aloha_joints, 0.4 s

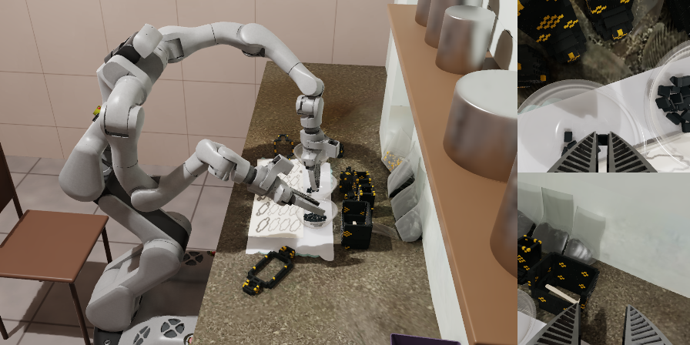R joints -56 4 -6 -141 -60 -66 58, 575 -198 211, 84 13 -53, 28 -93 22, 49. L joints -50 19 130 -66 -146 51 27, 573 124 64, 11 -2 -99, -30 -95 -2, 11. Camera 532 -1551 1262, -9 82 -56, 99 10 0
[-0.868, 0.335, 2.273, -1.145, -2.554, 0.892, 0.474, 0.09, -0.969, 0.072, -0.106, -2.453, -1.043, -1.150, 1.007, 0.40]

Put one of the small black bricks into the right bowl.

[-0.884, 0.387, 2.222, -1.242, -2.579, 0.838, 0.564, 0.07, -0.969, 0.077, -0.105, -2.452, -1.052, -1.146, 1.013, 0.41]
